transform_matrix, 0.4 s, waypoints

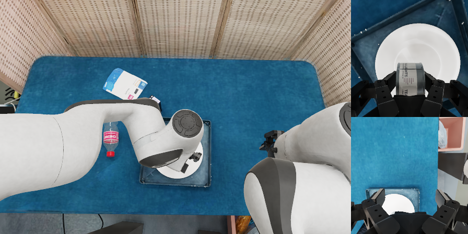R 331 -242 301, 1 0 -100, -100 -2 -1, 85. L 389 -20 96, 1 1 -100, 38 92 2, 40. Camera 216 -14 875, 37 4 -93, 10 -99 0
right matrix: 0.018 -1.000 0.007 0.331 -1.000 -0.018 0.001 -0.242 -0.001 -0.007 -1.000 0.301; gripper: 0.085
left matrix: -0.924 0.381 0.015 0.389 0.381 0.924 0.014 -0.020 -0.008 0.018 -1.000 0.096; gripper: 0.040

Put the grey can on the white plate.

left matrix: -0.924 0.382 0.000 0.392 0.382 0.924 -0.003 -0.028 -0.001 -0.003 -1.000 0.078; gripper: 0.000
